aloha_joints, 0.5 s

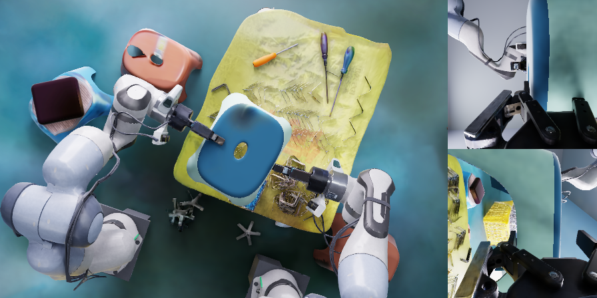R joints -2 6 -9 -144 79 85 -61, 408 -108 272, -3 100 -3, -1 3 100, 88. L joints 34 15 -31 -134 -74 89 57, 428 63 279, -18 -98 -1, 2 1 -100, 46. Camera 410 51 1592, 0 0 -100, 33 -94 0
[0.585, 0.263, -0.535, -2.338, -1.294, 1.555, 1.000, 0.53, -0.026, 0.111, -0.165, -2.506, 1.379, 1.476, -1.066, 1.00]

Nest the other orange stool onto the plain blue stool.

[0.650, 0.094, -0.535, -2.388, -1.403, 1.505, 0.917, 0.07, -0.118, 0.148, -0.238, -2.470, 1.292, 1.373, -1.076, 1.00]
